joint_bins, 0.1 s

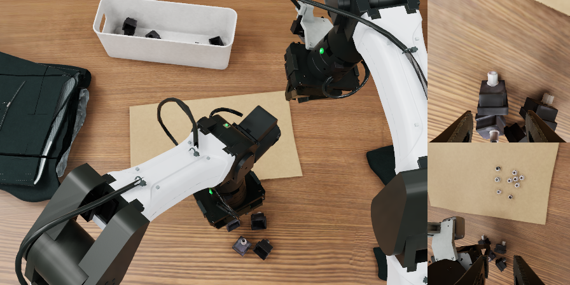R joints 11 124 127 -88 -20 4, 410 -117 214, 1 34 -94, 12 -93 -34, 22. L joints -43 121 84 -55 9 -71, 267 -22 45, -12 -10 -99, 50 -87 3, 41. Camera 6 -7 910, 42 2 -91, 1 -100 -2

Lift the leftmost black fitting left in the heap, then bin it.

128 128 128 128 128 128 65 128 128 127 128 128 128 115
